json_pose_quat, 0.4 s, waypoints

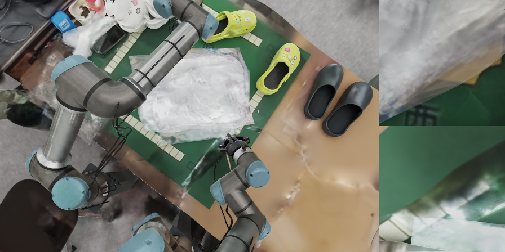R 524 -124 86, 32 42 -85, -79 61 0, 0. L 817 258 120, -6 -17 -98, -14 98 -16, 87. Camera 325 -60 1138, 13 9 -99, 58 -81 0
{"right": {"position": [0.524, -0.124, 0.086], "rotation": [0.243, -0.426, 0.863, 0.121], "gripper": 0.000}, "left": {"position": [0.817, 0.258, 0.120], "rotation": [0.038, 0.069, -0.994, 0.082], "gripper": 0.087}}

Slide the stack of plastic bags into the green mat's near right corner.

{"left": {"position": [0.767, 0.303, 0.075], "rotation": [0.174, 0.361, -0.914, 0.070]}}
